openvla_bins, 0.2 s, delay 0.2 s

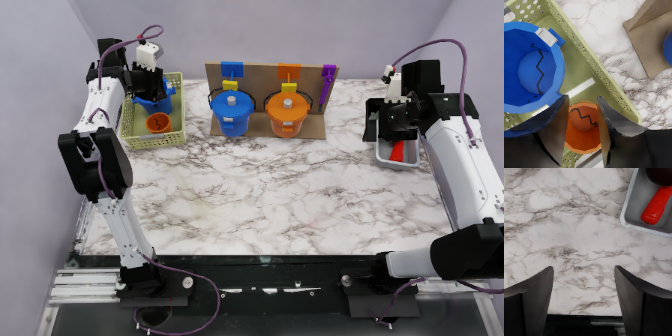R 333 -86 749, -2 -7 100, 100 -3 2, 66. L -294 -242 907, 37 -28 88, 88 40 -25, 31. Camera 852, 0 -49 -87

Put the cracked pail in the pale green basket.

128 128 128 128 128 128 189 128 128 128 128 128 128 91
